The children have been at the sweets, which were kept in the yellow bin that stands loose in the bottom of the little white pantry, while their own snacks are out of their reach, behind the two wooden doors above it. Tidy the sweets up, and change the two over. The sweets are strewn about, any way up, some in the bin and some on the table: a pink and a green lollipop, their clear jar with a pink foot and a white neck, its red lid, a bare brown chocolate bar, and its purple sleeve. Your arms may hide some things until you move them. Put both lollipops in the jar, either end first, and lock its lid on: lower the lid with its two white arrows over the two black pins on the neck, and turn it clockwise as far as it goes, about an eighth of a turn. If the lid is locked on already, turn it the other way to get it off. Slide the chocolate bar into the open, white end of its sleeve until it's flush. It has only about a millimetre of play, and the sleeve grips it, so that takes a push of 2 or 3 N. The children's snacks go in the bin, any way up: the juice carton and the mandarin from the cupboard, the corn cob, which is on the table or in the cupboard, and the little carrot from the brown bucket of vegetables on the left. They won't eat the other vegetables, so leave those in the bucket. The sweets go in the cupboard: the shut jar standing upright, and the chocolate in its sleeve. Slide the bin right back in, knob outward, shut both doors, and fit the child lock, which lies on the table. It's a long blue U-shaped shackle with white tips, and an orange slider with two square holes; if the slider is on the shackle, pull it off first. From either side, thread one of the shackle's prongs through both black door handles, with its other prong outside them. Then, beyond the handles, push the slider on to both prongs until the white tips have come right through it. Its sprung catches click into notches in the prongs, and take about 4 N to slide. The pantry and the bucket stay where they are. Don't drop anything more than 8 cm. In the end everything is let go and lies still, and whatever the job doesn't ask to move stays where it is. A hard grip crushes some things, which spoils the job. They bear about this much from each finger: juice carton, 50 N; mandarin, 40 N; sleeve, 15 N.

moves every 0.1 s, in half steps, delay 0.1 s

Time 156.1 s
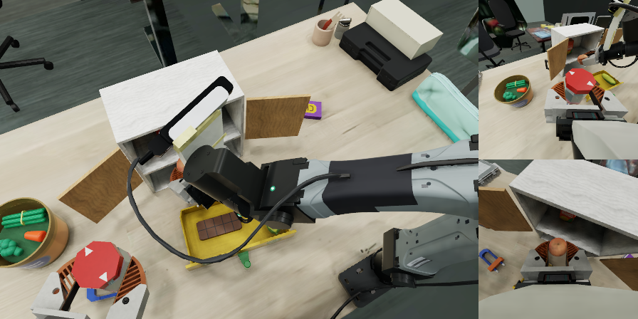C562 R480634315446569548559491580046 L449620269510533594599501489063

R604504411476414439500
R593478422471406444500
R566446436470406460500
R550436444471406472500
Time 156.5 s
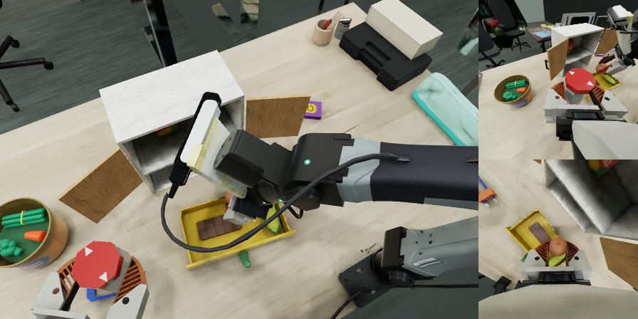C562 R503637304472595514519492598046 L449620269510533594599501489063

R519460465480424486500
R499494481487440494500
R490530489493464498500
R492546495496482501500
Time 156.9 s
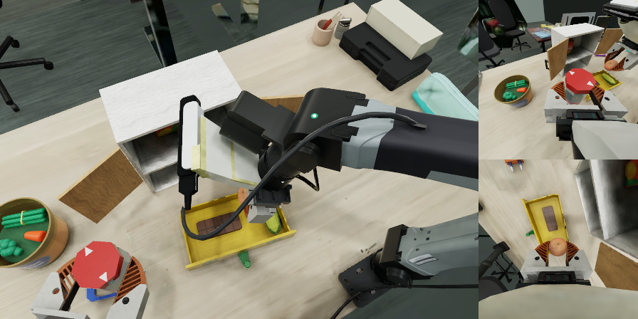C562 R505634302477597498489499599046 L449620269510533594599501489063

R498544490496492499500
R523552481490496491500
R522540479490498489500
R517526483491498493500
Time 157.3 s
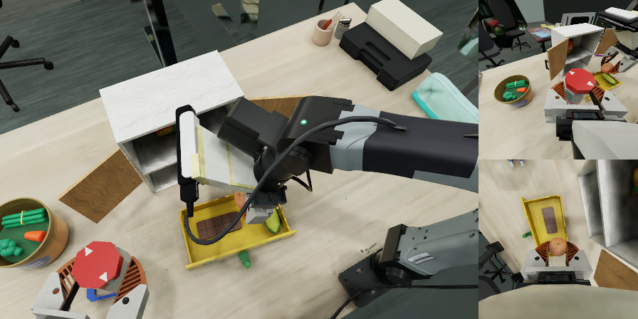C562 R504638302476597498486498599046 L449620269510533594599501489063

R512518485494498496500
R512516485494498496500
R512516485494498496500
R512516485494498496500
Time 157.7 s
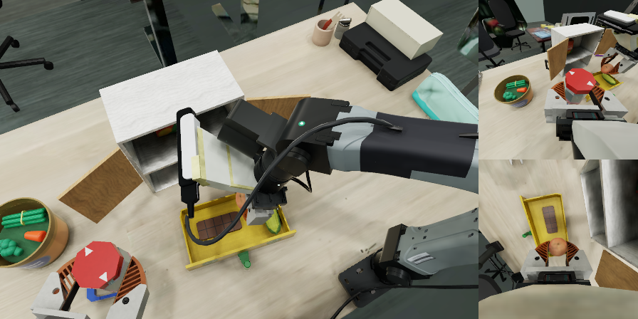C562 R504639302476597498486499599046 L449620269510533594599501489063

R510512486494498496500
R505508490
R502504495
R505504496
